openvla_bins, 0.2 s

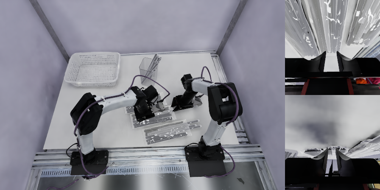R 193 82 1010, -21 56 80, 22 82 -52, 25. L -13 130 955, 19 49 85, 23 82 -52, 40. Camera 937, -4 -52 -85

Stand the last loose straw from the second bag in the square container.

128 128 128 128 128 128 80 128 128 128 128 128 128 121
